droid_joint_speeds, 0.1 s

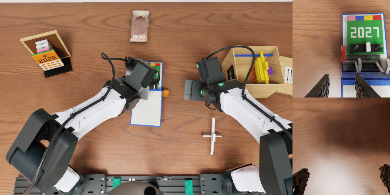R joints 17 88 46 -25 6 20, 322 -179 66, 39 -1 -92, -7 -100 -2, 93. L joints -39 95 55 -21 -19 -28, 335 61 95, 54 -2 -84, -8 -100 -3, 30. Camera 3 20 883, 34 0 -94, 0 -100 0

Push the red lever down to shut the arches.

[0.00, 0.00, 0.00, 0.00, 0.00, 0.00, 0.00, 0.00, 0.07, 0.01, 0.10, 0.01, -0.01, 0.67]
